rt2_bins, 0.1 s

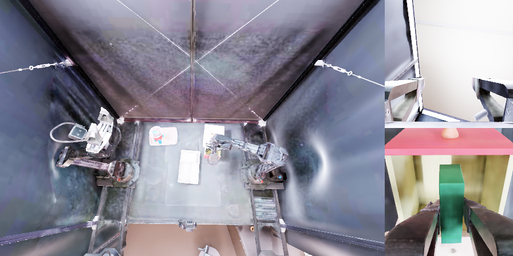R 160 -158 120, 0 -3 -100, 11 99 -3, 15. L 62 313 752, 25 -22 94, -96 7 27, 64. Camera -202 0 1256, 42 -1 -91, 1 -100 1

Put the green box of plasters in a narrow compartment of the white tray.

0 123 132 138 129 127 129 218 128 128 128 128 128 128 0
